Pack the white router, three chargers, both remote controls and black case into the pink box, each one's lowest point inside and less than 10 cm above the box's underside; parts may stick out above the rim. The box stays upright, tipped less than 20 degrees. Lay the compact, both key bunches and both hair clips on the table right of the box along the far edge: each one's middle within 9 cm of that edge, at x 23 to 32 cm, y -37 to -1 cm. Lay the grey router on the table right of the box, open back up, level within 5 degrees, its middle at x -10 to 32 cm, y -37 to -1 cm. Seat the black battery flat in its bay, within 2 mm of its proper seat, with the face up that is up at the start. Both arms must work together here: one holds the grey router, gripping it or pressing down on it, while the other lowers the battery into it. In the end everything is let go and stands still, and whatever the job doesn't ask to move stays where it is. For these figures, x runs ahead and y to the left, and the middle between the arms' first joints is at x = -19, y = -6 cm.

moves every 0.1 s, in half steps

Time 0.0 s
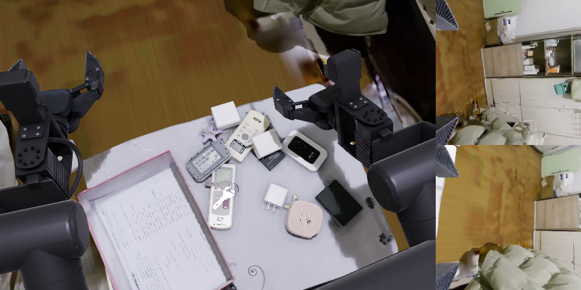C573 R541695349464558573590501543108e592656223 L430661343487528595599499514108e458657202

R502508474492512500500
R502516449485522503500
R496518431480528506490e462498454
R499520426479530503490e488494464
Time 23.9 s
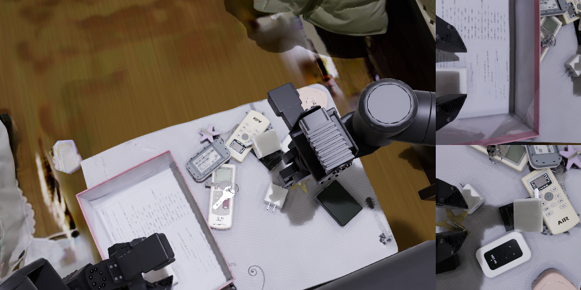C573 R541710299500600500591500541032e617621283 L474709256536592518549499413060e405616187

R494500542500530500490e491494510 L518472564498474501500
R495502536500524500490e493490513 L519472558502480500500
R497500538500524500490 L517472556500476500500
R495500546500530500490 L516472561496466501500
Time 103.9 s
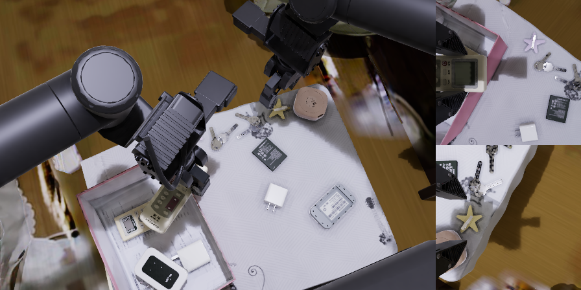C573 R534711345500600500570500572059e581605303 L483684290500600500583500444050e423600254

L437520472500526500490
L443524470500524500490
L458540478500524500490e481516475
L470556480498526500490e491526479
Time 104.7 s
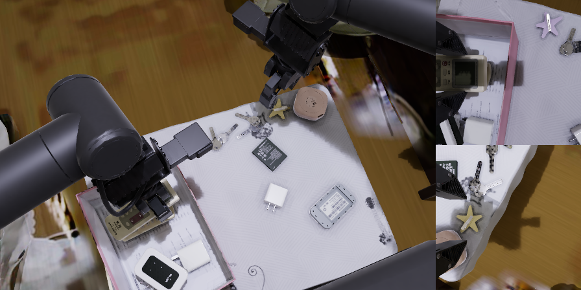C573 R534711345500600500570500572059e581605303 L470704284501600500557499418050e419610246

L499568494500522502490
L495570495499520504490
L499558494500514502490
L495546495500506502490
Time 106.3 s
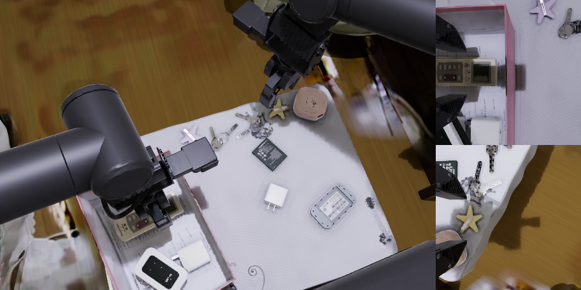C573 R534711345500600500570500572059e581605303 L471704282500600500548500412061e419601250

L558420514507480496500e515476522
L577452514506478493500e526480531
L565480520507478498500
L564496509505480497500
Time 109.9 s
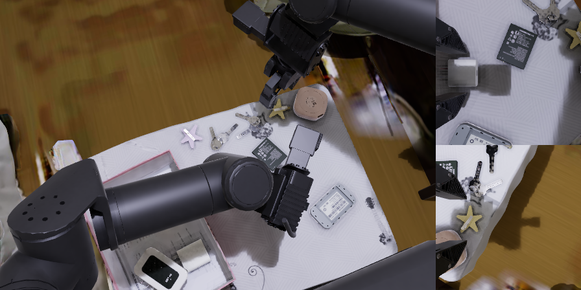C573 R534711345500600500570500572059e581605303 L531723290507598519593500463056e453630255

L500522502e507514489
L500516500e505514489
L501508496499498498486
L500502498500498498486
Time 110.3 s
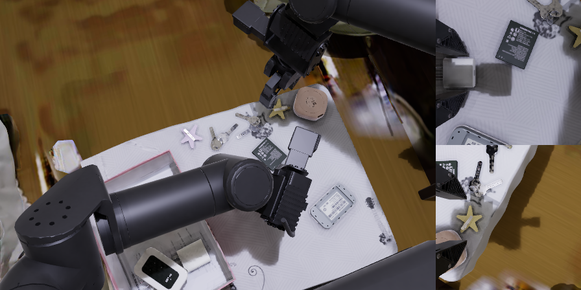C573 R534711345500600500570500572059e581605303 L531725291508598519593500464050e454632253

L500500498500500500469
L500500498500500500475
L500500498500500500483
L500502498500500500483
L500480498500500500483
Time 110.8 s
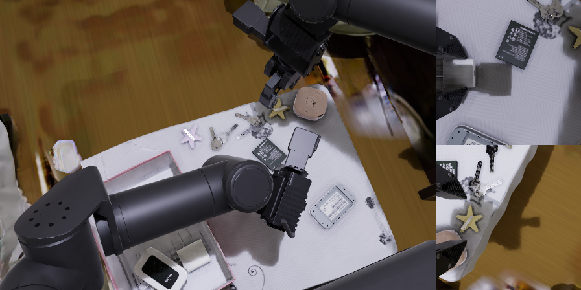C573 R534711345500600500570500572059e581605303 L531725290507598519593500464040e454632253

L500458500
L501434504
L499424506e483490502
L501452504e490498500
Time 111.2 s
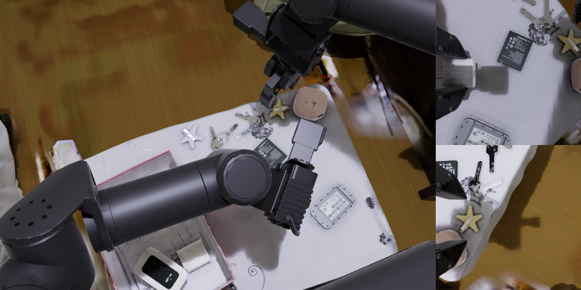C573 R534711345500600500570500572059e581605303 L531713291507598520593501464040e451630254

L503484503
hold
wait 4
L477484494500508500490
L451468490498514500490
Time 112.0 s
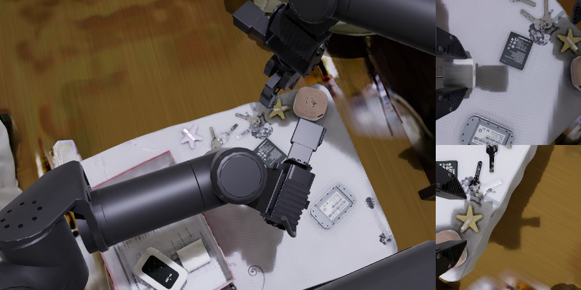C573 R534711345500600500570500572059e581605303 L528711289508598518592500460040e447629253

L423452496500520500490
L410440497502524500490
L417446496504522501490
L430454500504518501490
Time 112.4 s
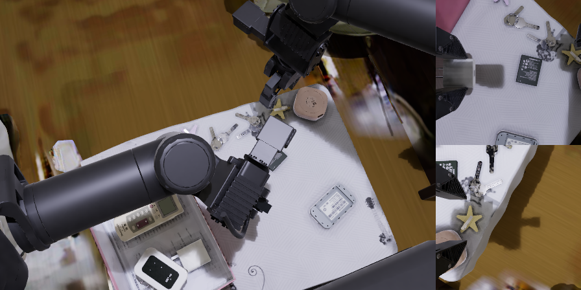C573 R534711345500600500570500572059e581605303 L512701287511598517584500446040e433620252

L437460495502518500490
L460472503502510500490
L458478502502510500490
L444476493500516498490
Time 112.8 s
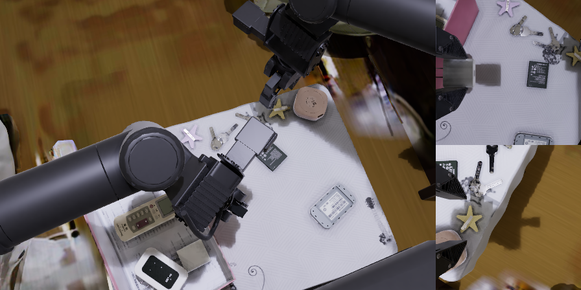C573 R534711345500600500570500572059e581605303 L503696285513598515578499438040e425615249

L426472499502516500490
L454480501502510500490
L457486500502510500490
L442488494502516500490
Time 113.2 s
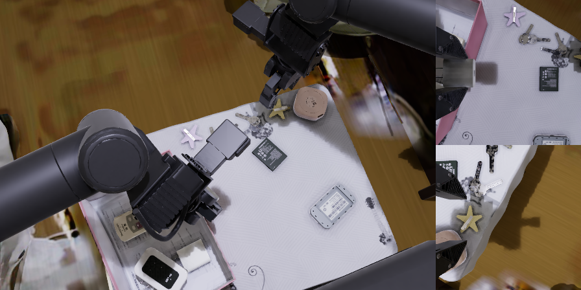C573 R534711345500600500570500572059e581605303 L491693283515598514572499430040e418610244

L423486496502516500490
L453488499502510500490
L455496499502510500490
L444504493500516500490
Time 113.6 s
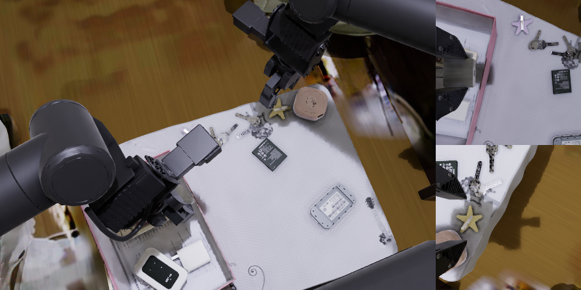C573 R534711345500600500570500572059e581605303 L482692282516598513565499424040e412608238

L424506492501516502490e458462453
L456502494502510500490e471462475
L462520495502510500490
L460542496500516500490
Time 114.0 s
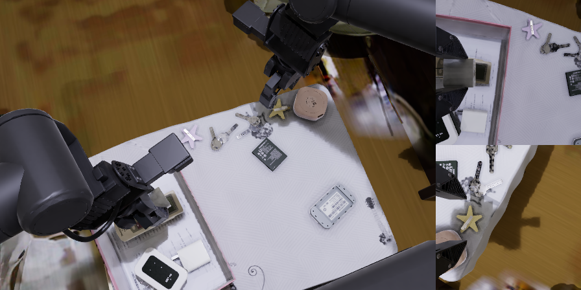C573 R534711345500600500570500572059e581605303 L471694282517598512558500419040e406602231

L447554487498518501490
L467562490500516500490
L481570491500512500490
L494562492498508500490
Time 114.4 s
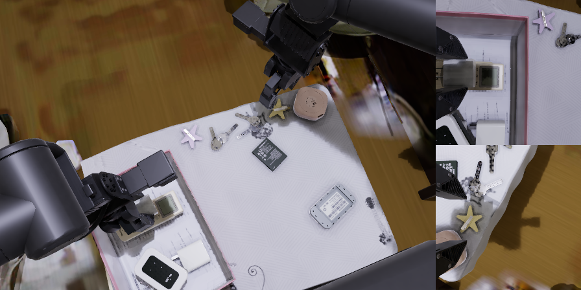C573 R534711345500600500570500572059e581605303 L464706281518598511549501413040e404602227

L498552493
L500546498
L500530498
L500510498500502500514
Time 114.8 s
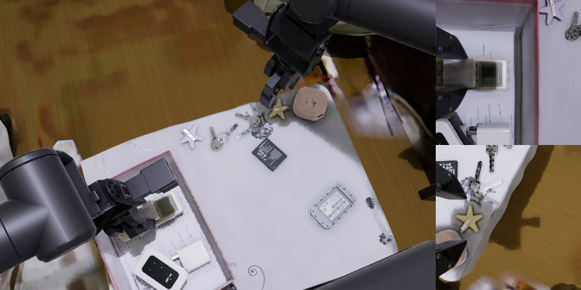C573 R534711345500600500570500572059e581605303 L464715279519598509547499412040e405605228

L501500504502502500513
L501498502500500500511
hold
L499486504
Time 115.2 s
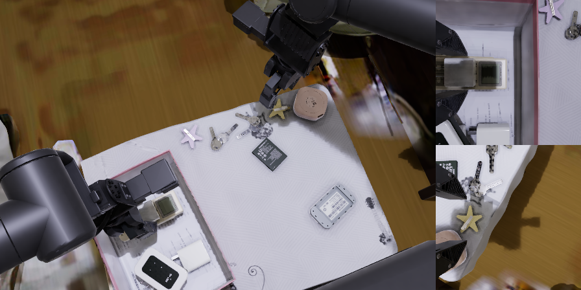C573 R534711345500600500570500572059e581605303 L464714279519598509547499412051e405605228

L497474503
L496456501
L494446499
L496464501
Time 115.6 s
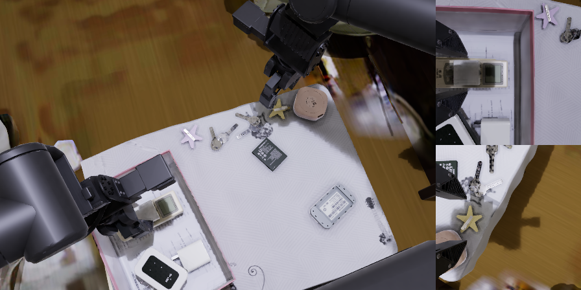C573 R534711345500600500570500572059e581605303 L463707279518598509547500412051e404602227

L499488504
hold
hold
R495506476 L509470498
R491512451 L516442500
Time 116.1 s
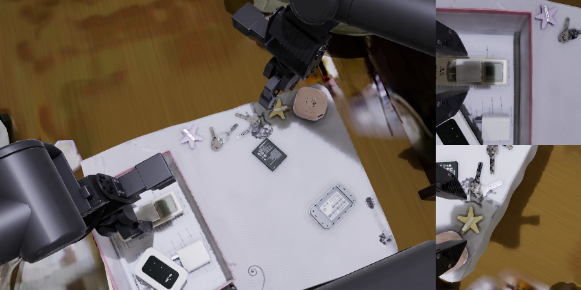C573 R534711342501600501570499572059e582606303 L464703278518598508547498412051e403601227

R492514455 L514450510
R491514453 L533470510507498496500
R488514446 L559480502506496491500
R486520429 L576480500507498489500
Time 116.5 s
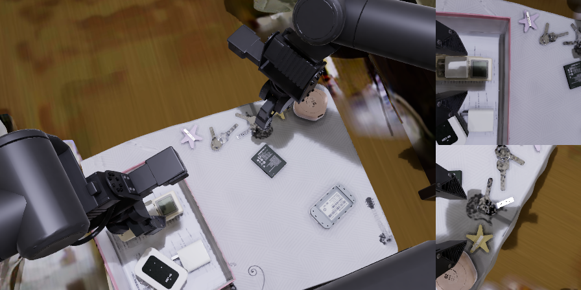C573 R532714332500600501570499572059e587610301 L472696280522597513549501413051e404601228

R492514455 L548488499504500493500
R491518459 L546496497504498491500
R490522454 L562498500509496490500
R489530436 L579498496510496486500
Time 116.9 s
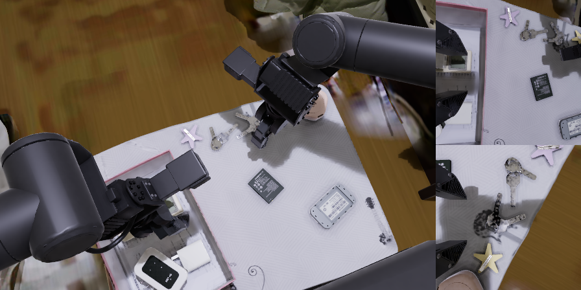C573 R530718323500600501570499572059e590613299 L483695280527594519551502414051e406605230

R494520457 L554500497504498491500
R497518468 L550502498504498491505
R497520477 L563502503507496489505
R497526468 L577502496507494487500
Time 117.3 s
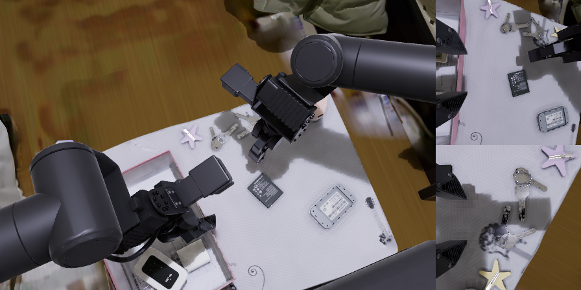C573 R529721317500600500570500572059e591616297 L495695281533591524553503416055e409610231

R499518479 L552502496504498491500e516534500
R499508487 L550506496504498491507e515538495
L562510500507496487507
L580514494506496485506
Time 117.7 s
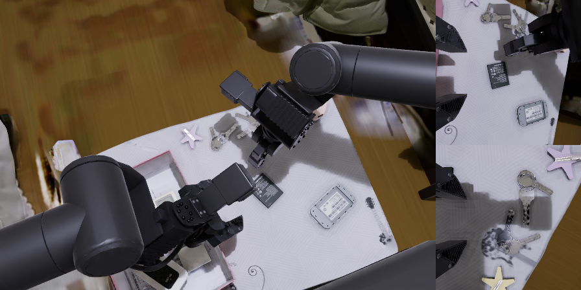C573 R529723316500600500570500572059e591617297 L507696281540587529556503417061e413617231

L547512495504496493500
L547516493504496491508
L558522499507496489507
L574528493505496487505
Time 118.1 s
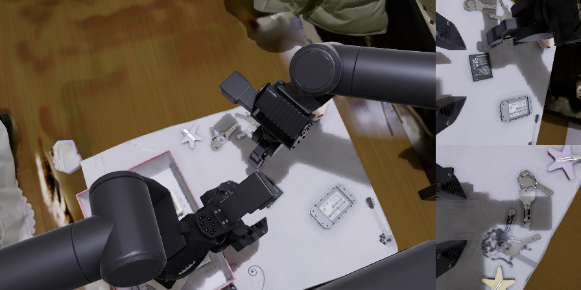C573 R529723315500600500570500572059e591618297 L516698281544583534558503419067e417623231

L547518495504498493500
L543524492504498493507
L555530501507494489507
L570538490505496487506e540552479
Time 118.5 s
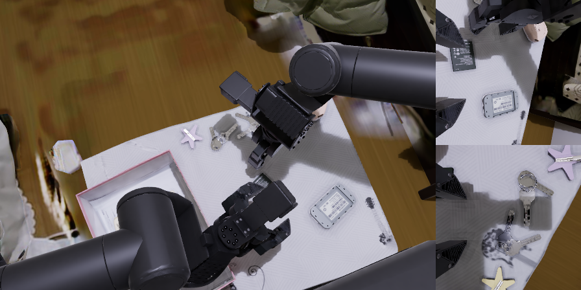C573 R529723315500600500570500572059e591618297 L529703282549577540561503421073e423631230

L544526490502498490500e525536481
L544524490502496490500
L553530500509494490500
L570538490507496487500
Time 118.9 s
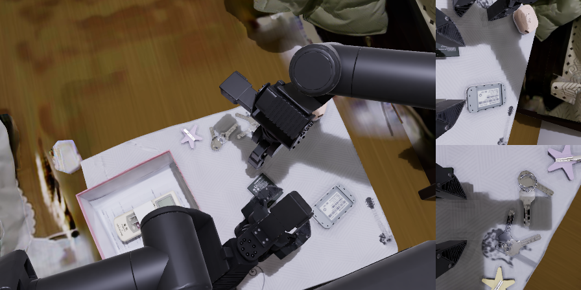C573 R529723315500600500570500572059e591618297 L539708282553571546563502423075e429638227

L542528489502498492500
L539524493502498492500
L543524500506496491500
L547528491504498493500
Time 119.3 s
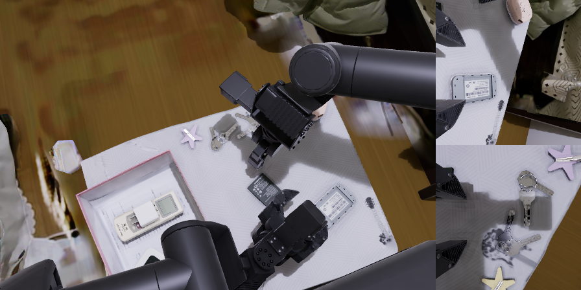C573 R529723315500600500570500572059e591618297 L548713282557566550565502424075e435643226

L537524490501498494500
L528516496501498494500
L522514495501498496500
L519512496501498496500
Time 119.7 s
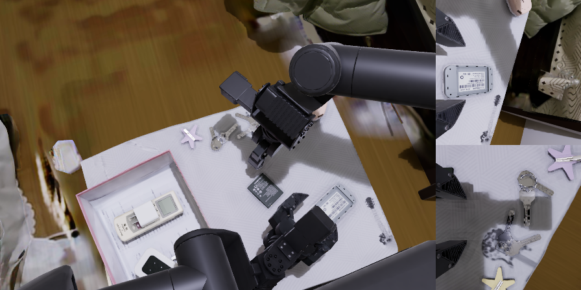C573 R529723315500600500570500572059e591618297 L553716282558563551566500425075e440646224

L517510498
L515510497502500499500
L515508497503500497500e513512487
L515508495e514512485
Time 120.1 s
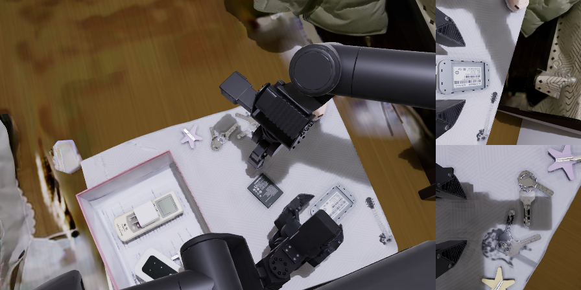C573 R529723315500600500570500572059e591618297 L556717281559561552566500425075e442648223

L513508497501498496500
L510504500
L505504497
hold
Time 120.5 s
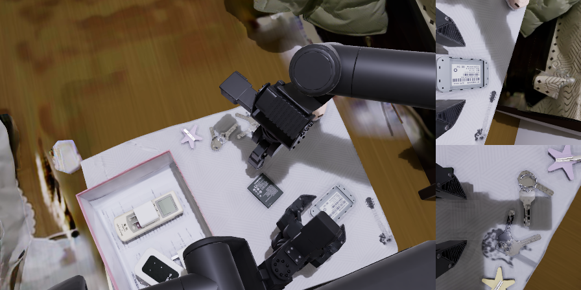C573 R529723315500600500570500572059e592618296 L557718282559560553567500426075e444649222

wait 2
R497496477
R492490455
R490496440
R490500446
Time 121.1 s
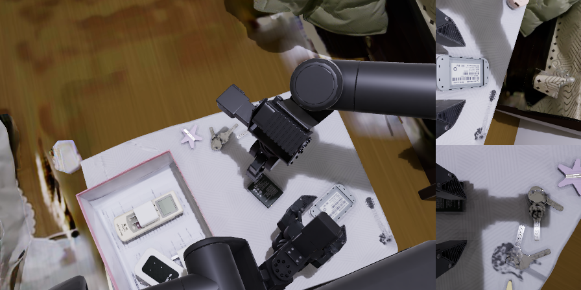C573 R527722307500600501570499572059e594619295 L558718281560560553567500425075e444649222

R495504453
R496504464
R498502475
R499502479498502500500
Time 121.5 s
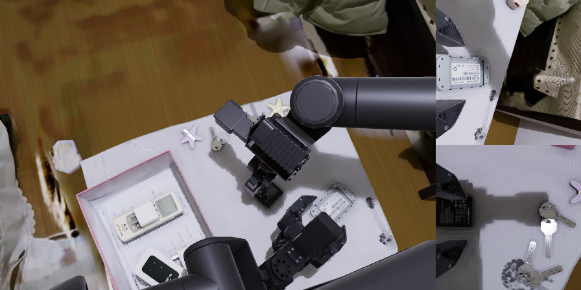C573 R526722301500600500570500572059e595621293 L558718281560560553567500426075e444649222

R498502481
R498502483
R500502484
R500500484
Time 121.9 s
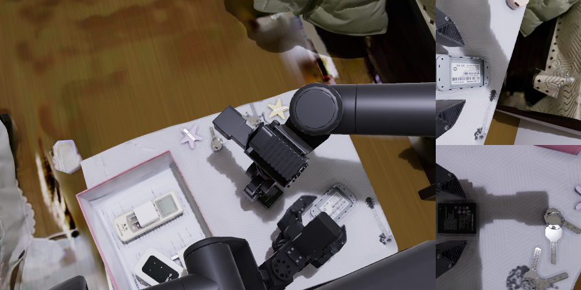C573 R526723298500600500570500571059e595622293 L558718281560560553567500426075e444649222

R500500484
R499502487
R499502494e506510491
Re506508493
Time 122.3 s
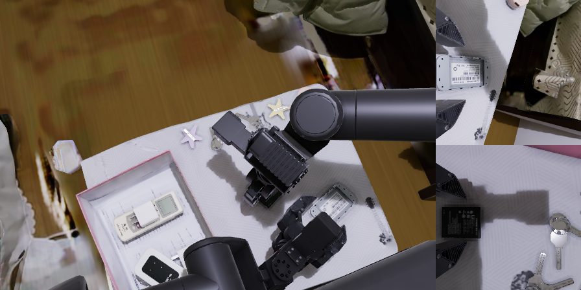C573 R526723296501600500570500572059e596624292 L558718281560560553567500426075e444649222

hold
hold
hold
R502510500 L498512500
R502518500500502502500 L499522498
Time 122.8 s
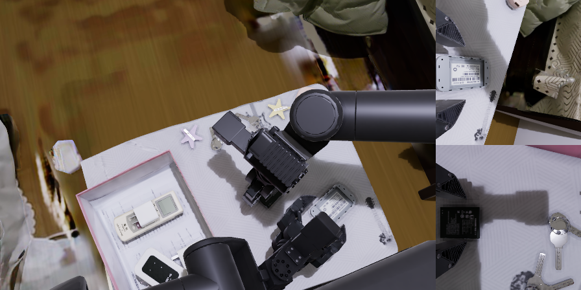C573 R525723296500600500570500571059e596624291 L558719282560560554567500426075e444649222

R500516498 L499520496
R502512499 L500516498
R500512498 L502514500
R500512498 L500516498
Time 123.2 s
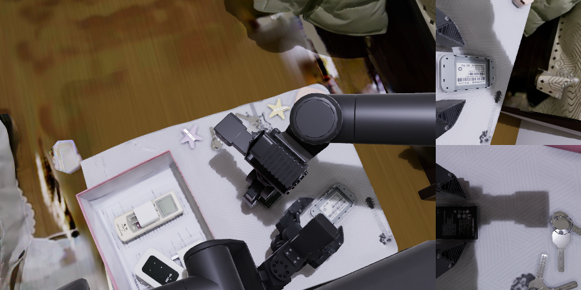C573 R526726296499600500571500571059e595625291 L557723281560560554567500426075e445650221

R500508498 L500510498
R500510498 L500510500
R500514498 L500512500
R502512499 L500510498498500501483
